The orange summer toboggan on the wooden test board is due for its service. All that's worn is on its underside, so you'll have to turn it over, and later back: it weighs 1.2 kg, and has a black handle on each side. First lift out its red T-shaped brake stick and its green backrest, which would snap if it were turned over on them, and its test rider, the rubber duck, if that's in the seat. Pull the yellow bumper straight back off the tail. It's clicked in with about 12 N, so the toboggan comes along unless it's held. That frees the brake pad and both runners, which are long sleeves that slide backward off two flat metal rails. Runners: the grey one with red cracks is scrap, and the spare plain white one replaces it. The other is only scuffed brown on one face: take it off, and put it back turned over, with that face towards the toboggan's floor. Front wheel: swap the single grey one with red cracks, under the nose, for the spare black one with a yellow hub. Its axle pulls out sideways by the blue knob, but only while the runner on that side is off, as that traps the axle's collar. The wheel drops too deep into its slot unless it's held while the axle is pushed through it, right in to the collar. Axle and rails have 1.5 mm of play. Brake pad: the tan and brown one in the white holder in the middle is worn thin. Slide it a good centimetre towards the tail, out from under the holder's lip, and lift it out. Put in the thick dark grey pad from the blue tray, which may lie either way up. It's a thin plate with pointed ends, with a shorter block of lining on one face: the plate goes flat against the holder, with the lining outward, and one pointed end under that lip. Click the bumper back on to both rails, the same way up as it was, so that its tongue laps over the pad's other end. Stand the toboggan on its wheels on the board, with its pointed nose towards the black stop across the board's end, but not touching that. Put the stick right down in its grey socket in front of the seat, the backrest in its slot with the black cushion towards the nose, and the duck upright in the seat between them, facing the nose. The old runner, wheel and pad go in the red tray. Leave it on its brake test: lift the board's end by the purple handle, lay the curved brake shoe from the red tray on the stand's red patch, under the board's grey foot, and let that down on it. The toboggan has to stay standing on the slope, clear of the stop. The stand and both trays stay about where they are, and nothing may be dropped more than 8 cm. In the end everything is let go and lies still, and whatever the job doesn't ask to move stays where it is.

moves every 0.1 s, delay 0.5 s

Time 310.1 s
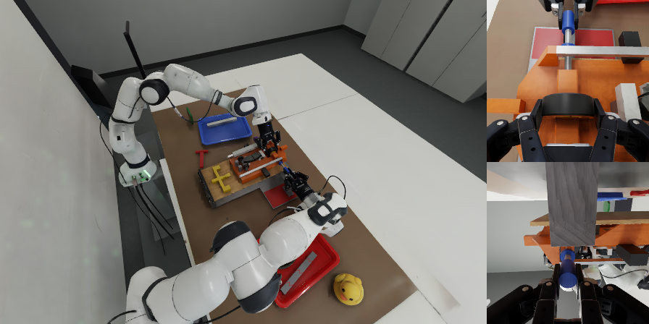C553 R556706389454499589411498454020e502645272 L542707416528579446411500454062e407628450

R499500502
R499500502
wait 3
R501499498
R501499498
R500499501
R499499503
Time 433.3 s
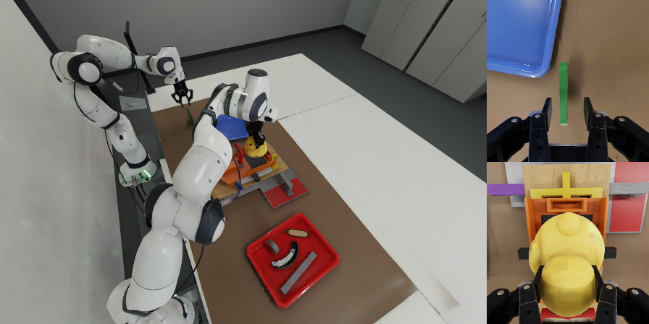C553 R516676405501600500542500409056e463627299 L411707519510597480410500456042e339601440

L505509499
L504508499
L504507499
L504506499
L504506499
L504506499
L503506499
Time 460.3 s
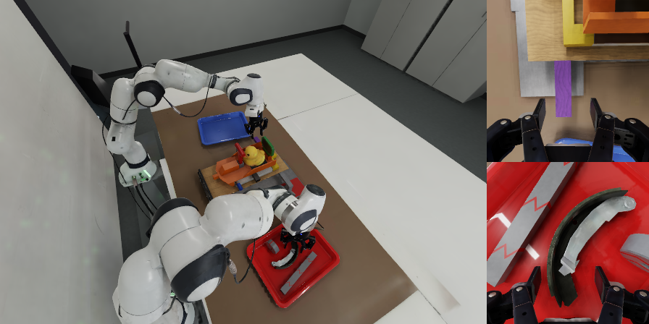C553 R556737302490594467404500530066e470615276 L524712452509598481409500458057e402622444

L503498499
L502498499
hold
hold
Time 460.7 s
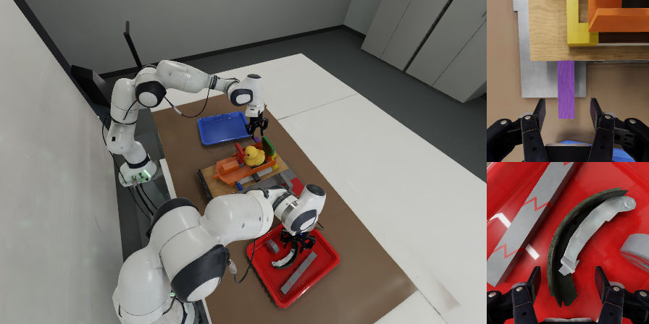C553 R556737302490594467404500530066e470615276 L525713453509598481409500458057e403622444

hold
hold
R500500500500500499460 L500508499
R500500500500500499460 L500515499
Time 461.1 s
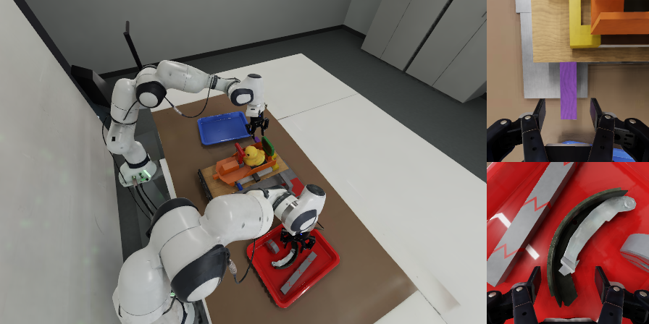C553 R556737302490594467404500530066e470615276 L525712452510598481409501458057e403623444

R500500500500500500460 L500522499
R500500500500501500460 L500527500
R499500499500501500465 L500528500
R499500499499500500470 L499527500
R499500499499500500470 L497518499
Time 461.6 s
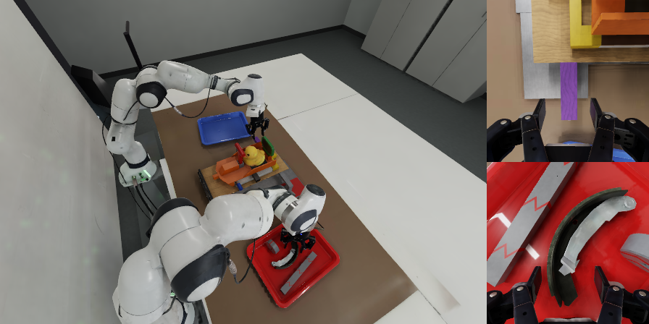C553 R556737302490594467404500530050e470615276 L525714452509598481409500458057e404624444

R499500499499500500470 L496509499
R499489499 L496502499
R499478499 L495499499
R499465500 L495499499
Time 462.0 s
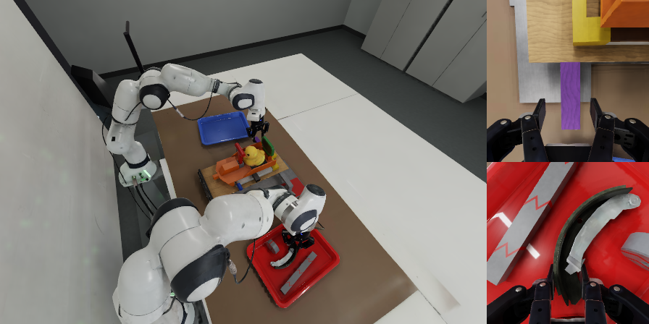C553 R557737302490594468404500530031e470615276 L526720452508598481409499458057e406625444

R498453500 L495499499
R499455502500495501490 L495499499
R500462505501490502490 L495499499
R501473508503483504490 L495499498500500499460
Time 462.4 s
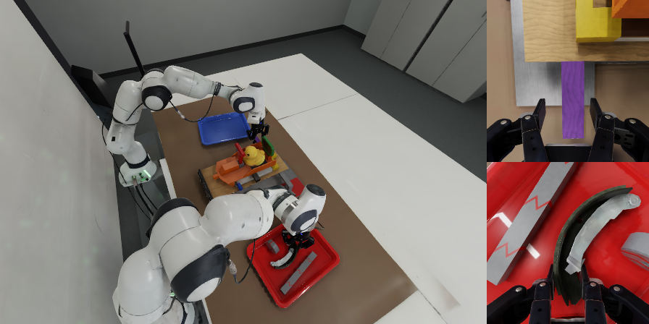C553 R557736302491594468404500530031e470614275 L527724453508598481409499458057e407627444

R501482509504479505490 L494498498500500499460
R501487511504476505490 L494497498500500500460
R501489512505475505490 L495496498500500500461
R501489514506475504490 L501496501501500498475
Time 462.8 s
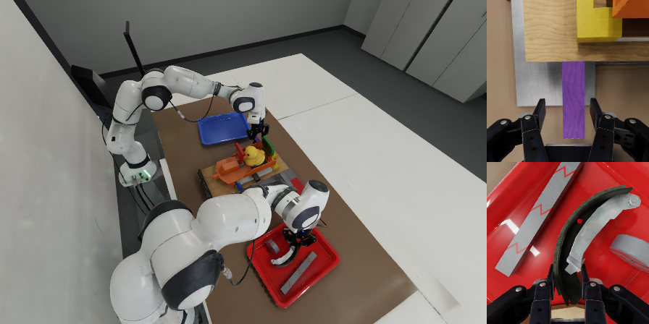C553 R556726303491595470404499527031e467611272 L527724453509598481409500458057e407627444

R502488515507475504490 L501496501501500499474
R502489514507474504490 L501496501501500499474
R501489514507474503490 L501496501
R501490514507474502490 L501496501
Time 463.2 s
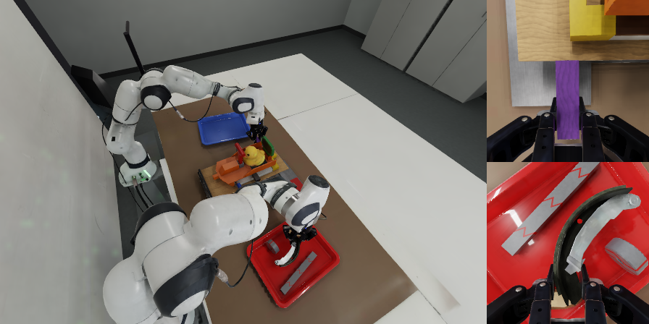C553 R556723306493596473400494504031e465610270 L525725452508598481409499458025e407626444

R500491514507474502490 L501496501
R499492514507474502490 L501496501
R499492514507474502490 L501496501
R499493514507474501490 L501496501
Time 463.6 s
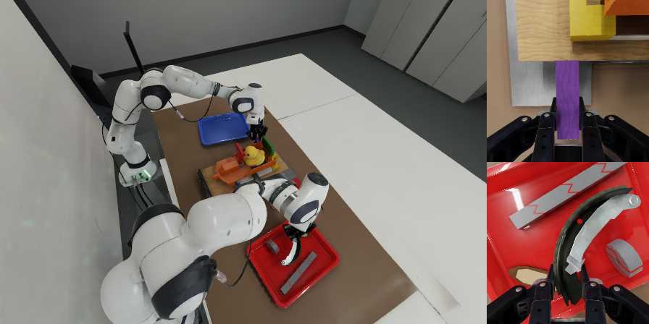C553 R557721310495597477402490481031e464609270 L525725452508598481409499458025e407626444

R499493514507474501490 L501496501
R499494514506473500490 L501496501
R498494514506473500490 L501496501
R499495514506473499490 L501496501
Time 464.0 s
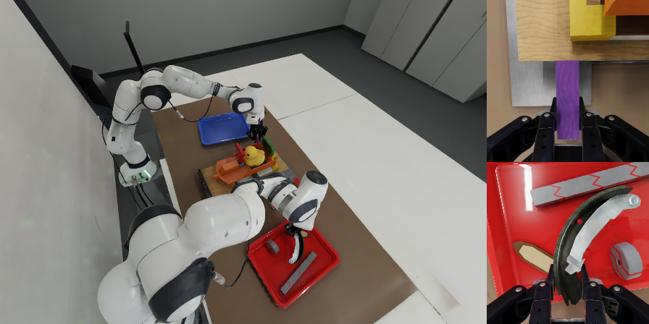C553 R557719315498599483411490455031e463608269 L525725452508598481409499458025e407626444

R498495515506474499490 L501497501
R499495514506474498490 L501497501
R499495515505474498490 L501497501
R499496515505473498490 L501497501
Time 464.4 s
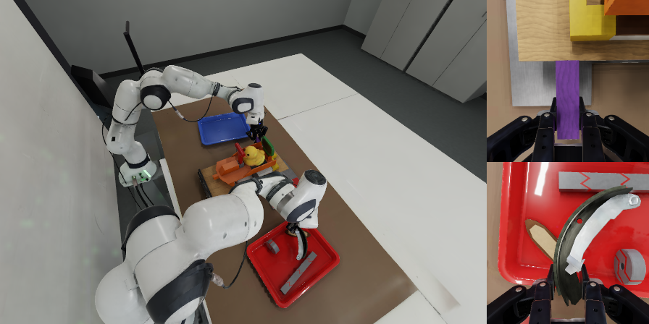C553 R558718319500599489427493432031e463608268 L525725452508598481409500458025e406626444

R499496515505473497490 L501497501
R499496515505473497490 L501497501
R499497514505474497490 L501497501
R499497514505474496490 L501497501
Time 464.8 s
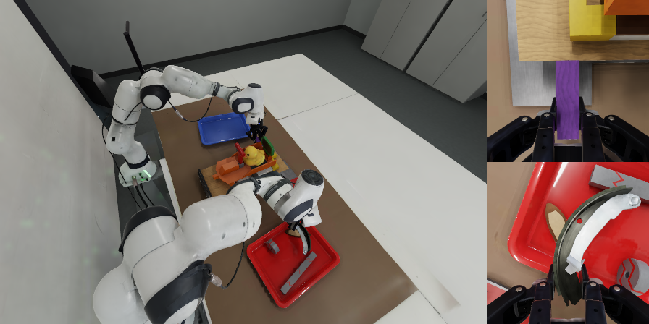C553 R558718324503600495448498414031e462607267 L525725452509598481409500458025e406626444

R499497515505474496490 L501497500
R499498515504473495490 L501497500
R499498515504473495490 L501497500
R499499515504473494490 L501497500
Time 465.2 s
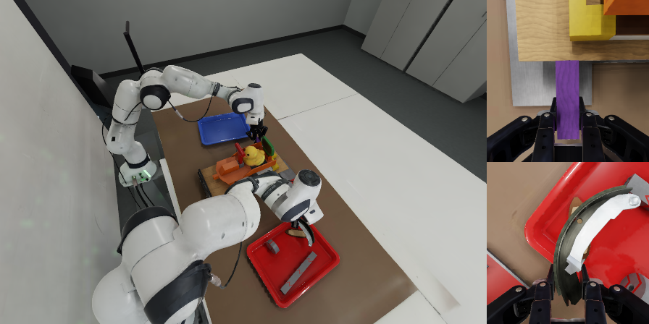C553 R558718329506600501474502404031e462607267 L525725452509598481409500458025e406626444

R499499514504474494490 L501497500
R500500514504474494490 L501497500
R500501514504474494490 L501497500
R500501514503474493490 L501497500
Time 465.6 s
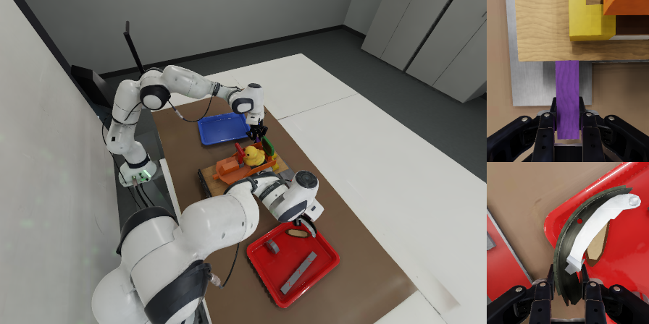C553 R558719334509599508505507400031e462607267 L525725452509598482409500458025e406626444

R501503515503474492490 L501497500
R501504515503474492490 L501497500
R501505516503474492490 L501497500
R502506516503474492490 L501497500
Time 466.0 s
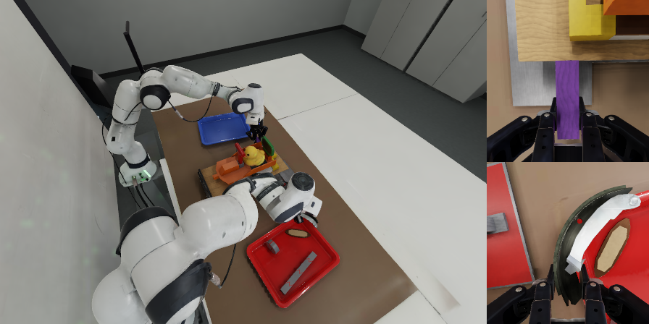C553 R558720338512598514532510406031e462607267 L525725452509598482409500458025e406626444

R503507516502474491490 L501497500
R504509515502474491490 L501497500
R504511515502475490490 L501497500
R504514513502481492490 L501497500
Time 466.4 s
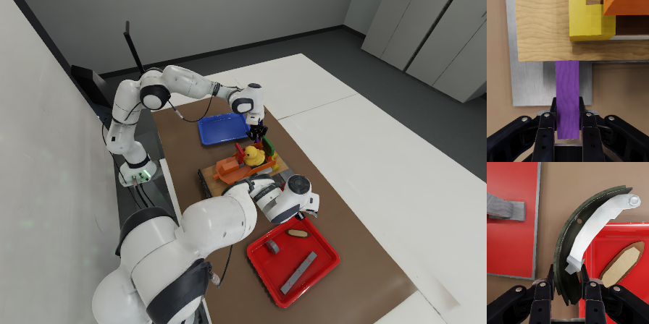C553 R557721342515597520556508418031e462607267 L525725452509598482409500458025e406626444

R504516512502487495490 L501497500
R503516511501492497490 L501497500
R504514509501495498490 L501497500
R504512508501497499490 L501498500
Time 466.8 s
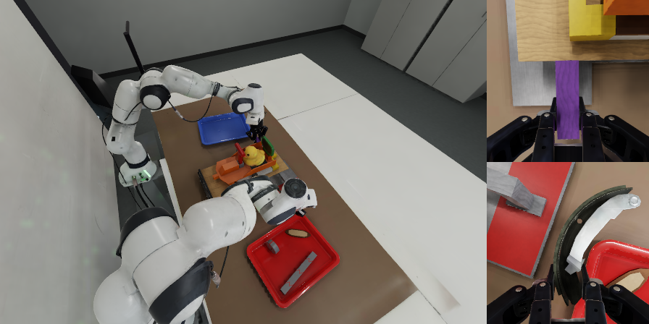C553 R557723345517595526577503436031e463608267 L525725452509598482409500458025e406626444

R505511506 L501498500
R505510506 L501498500
R505510506 L501498500
R504508506 L501498500
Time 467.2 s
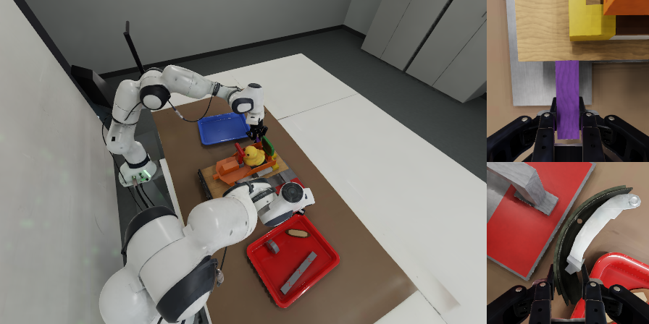C553 R557727347518594528583500445031e464609268 L525724452509598482409500458025e406626444

R504506506 L501498500
R504504506 L501498500
R504502506 L501498500
R504501506 L501498500
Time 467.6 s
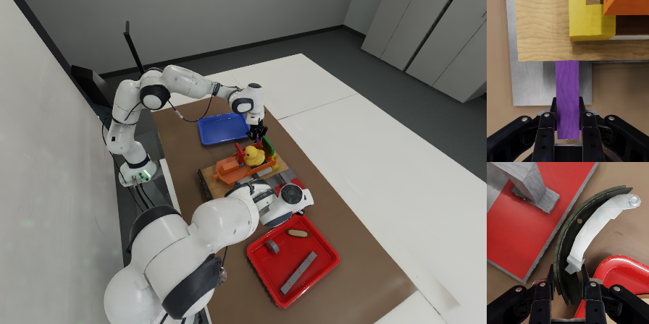C553 R557730347518594528584500446031e466610269 L525724452509598482409500458025e406626444

R504501506 L501498500
R504501505 L501498500
R504501504 L501498500
R503500504 L501498500
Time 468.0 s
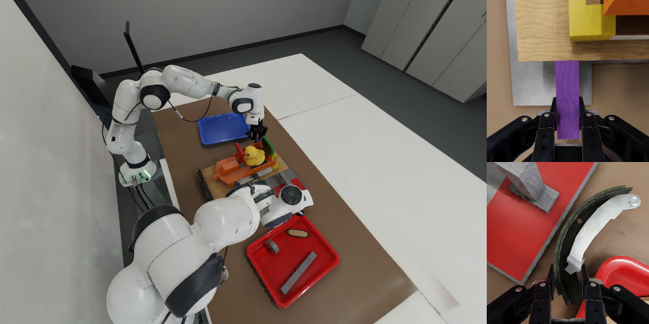C553 R557731347518594528584500446031e467610270 L525724452509598482409500458025e406626444

R503500503 L501498500
R503499503 L501498500
R502499502 L501498500
R502499502 L501498500
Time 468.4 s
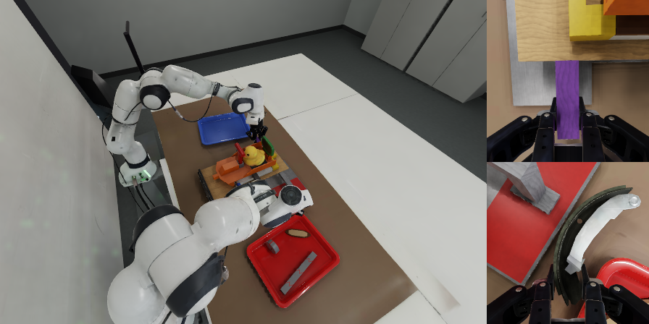C553 R558732347518594529584500446031e467611270 L525724452509598482409500458025e406626444

R501499502 L501498500
R501499502 L501498500
R501499502 L501498500
R501499502 L501498500
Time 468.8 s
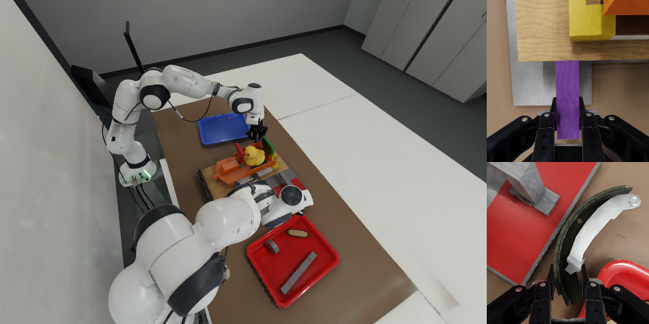C553 R558732348518594529584500446031e467611270 L525724452509598482409500458025e406626444

R501499502 L501498500
R501499502 L501498500
L501498500
L501498500
L501498500
L501498500
hold
L501492500500499498490
L501486500501499496490
L500480500502499495490
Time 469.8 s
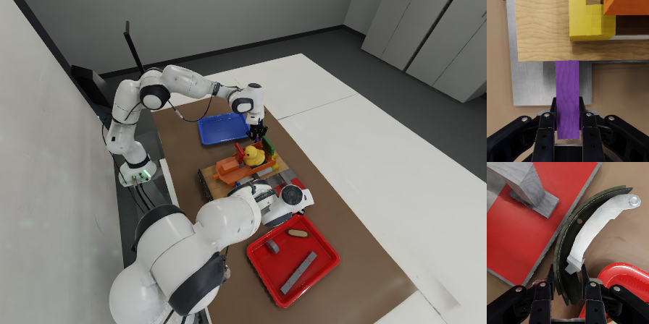C553 R559731349519594529584500446031e468611270 L525724452509598482409500458025e406625444

L500476500502499493490
L500475500503499493490
L499476500503499493490
L499477500503499493490
L499478500503499493490
L498479499503499493490
L498479499503499493490
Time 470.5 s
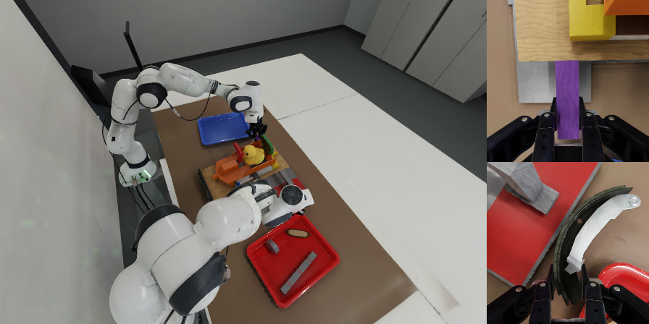C553 R559732349518594529584500446031e468611270 L525720452512598483409504458025e403623443

L499485500502499495490
L499492500502499497490
L500497500
hold
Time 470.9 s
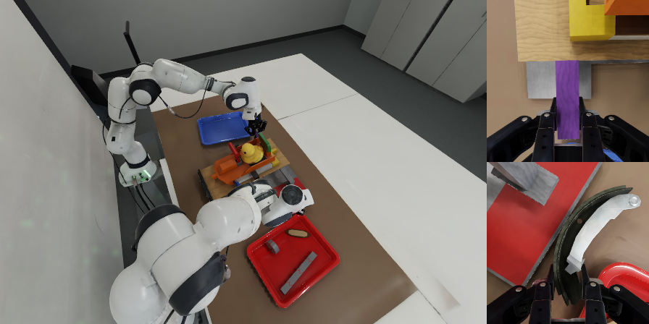C553 R558732348518594529584500446031e468611270 L525713452518597485410511459025e399618442

L501502501
L501502501
L501502501
L501502501
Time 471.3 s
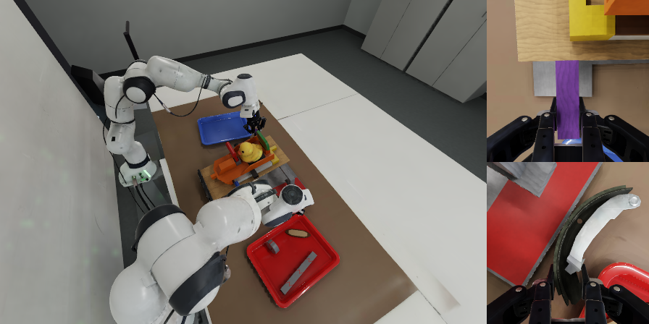C553 R558732349518594529584500446031e468611270 L524708452522597487410515459025e395616442

L501502501
L501502501
L501502501
L501502501
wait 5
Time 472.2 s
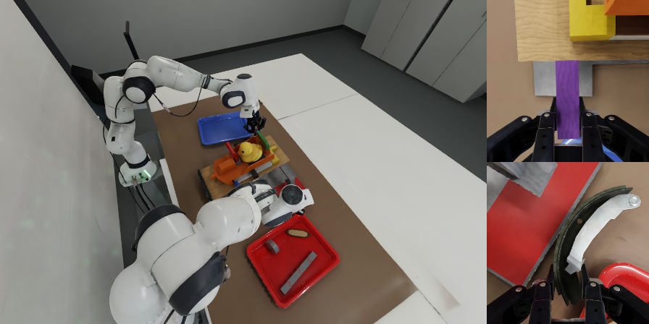C553 R558732349518594529584500446031e468611270 L524708452523597488410516459025e395615441

hold
hold
R496500507
R492501515
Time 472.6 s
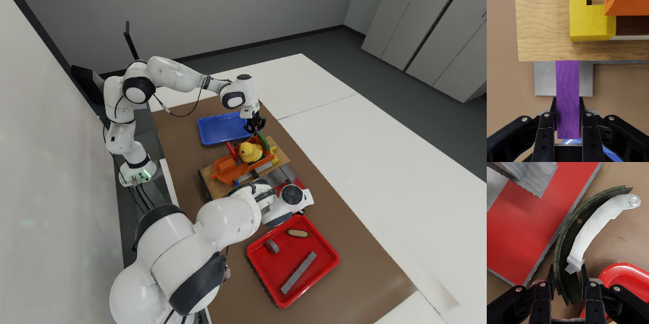C553 R558732349518594529584500446031e468611270 L524709452523597488411516458025e395615441

R488501524
R486502529
R487503531
R489505531
R496506522
R498508520
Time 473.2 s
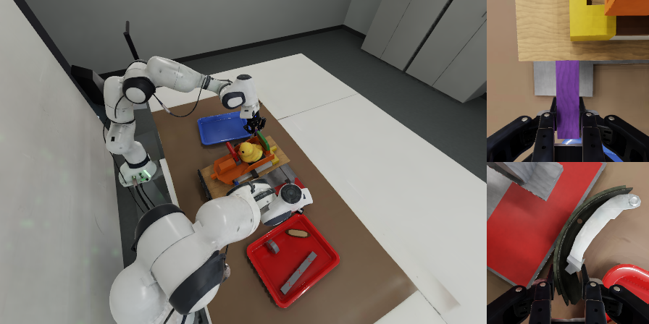C553 R557731351518594530584501446031e467611271 L524709452523597488411516458025e395615441

R500508517
R500508516
R501507514
R501509512
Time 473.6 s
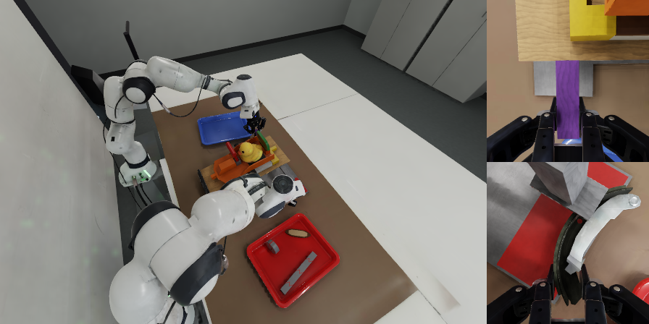C553 R551730360517594530584502446031e466611273 L524709452523597488411516458025e395615441

R502510510
R503511509
R504513506
R505515505
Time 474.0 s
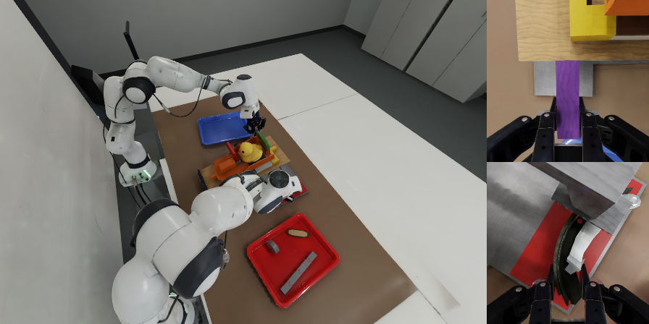C553 R548731366517594530584502446031e466612276 L524709452523597488411516458025e395615441

R506515503
R507512503
R507509503
R507507503
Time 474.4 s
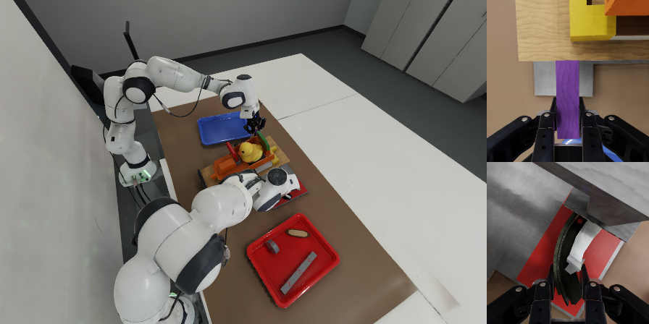C553 R547732368517594530584502446031e466613277 L524709452523597488411516458025e395615441

R507506503
R507506503
R507506503
R507506503
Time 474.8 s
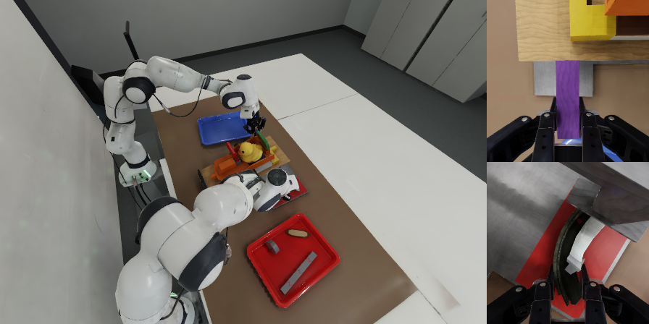C553 R547734368516594529584502446031e467614278 L524709452523597488411516458025e395615441

R506505503
R504505503
R502504502
R501503501
R500503500
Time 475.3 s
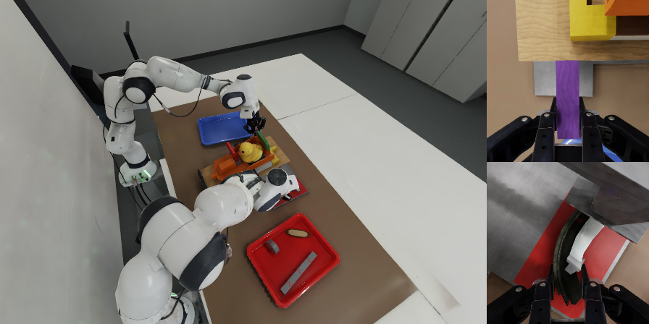C553 R547734368517594529584502446031e467614278 L524709452523597488411516458025e395615441

R500503500
R500503500
R500503500
R500503500
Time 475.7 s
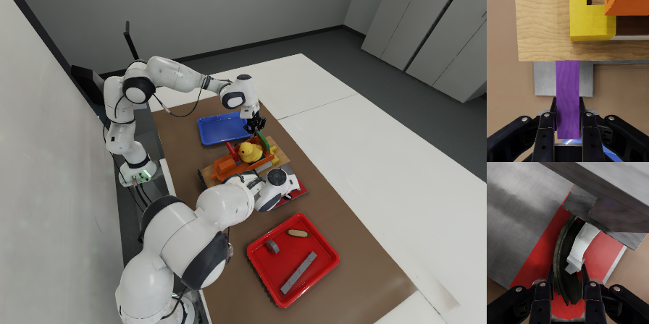C553 R549735369518594529584500446031e468615279 L524709452523597488411516458025e395615441

R500503500
R500503500
R500503500
R500503500
R500503499500500500522 L501503500
R500503499500500500522 L501506500499500501490
R500503499500500500522 L502509501498500502490
R499503499500500500515 L502512501498500503490
R499502499 L502515501497500504490
R498500499 L503519501497500505490
R498499498 L503521501497500505490
R498499498 L503522501496500505490
